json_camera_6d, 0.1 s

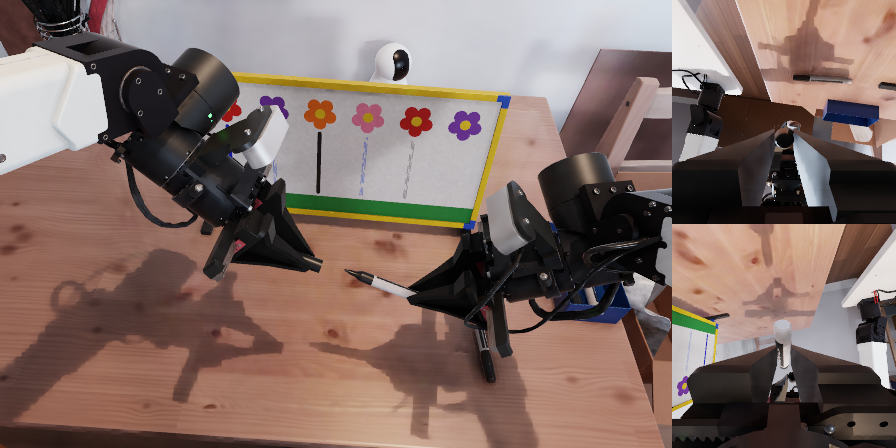R 88 75 495, -86 28 42, -17 63 -76, 12. L -36 34 470, 70 61 38, 13 -63 77, 15. Camera 586, 3 -65 -76
{"right": {"position": [0.088, 0.075, 0.495], "rotation": [0.475, 0.727, 0.496, -0.168, 0.628, -0.760], "gripper": 0.012}, "left": {"position": [-0.036, 0.034, 0.470], "rotation": [-0.702, 0.490, 0.517, 0.128, -0.628, 0.768], "gripper": 0.015}}

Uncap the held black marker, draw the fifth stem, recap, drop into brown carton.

{"right": {"position": [0.083, 0.078, 0.489], "rotation": [0.467, 0.719, 0.515, -0.129, 0.632, -0.765], "gripper": 0.000}, "left": {"position": [-0.035, 0.035, 0.472], "rotation": [-0.707, 0.487, 0.512, 0.122, -0.629, 0.767], "gripper": 0.000}}
